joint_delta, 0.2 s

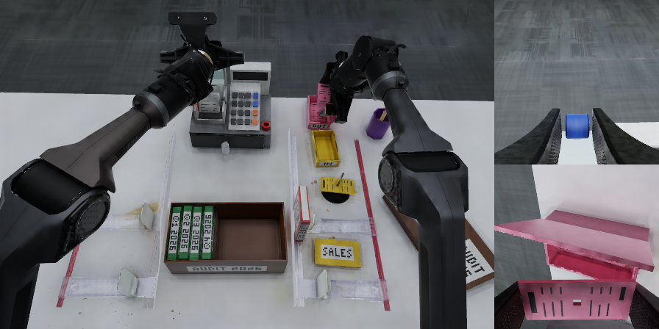R joints 3 149 -138 12 61 90, 593 -229 80, 39 28 -88, -92 6 -39, 73. L joints -29 133 -119 53 29 -67, 612 43 209, 89 -4 -45, -4 -100 1, 22. Camera 13 -38 692, 54 0 -84, 0 -100 0

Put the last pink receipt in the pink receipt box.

R501499494503491500489 L500498506508502490510
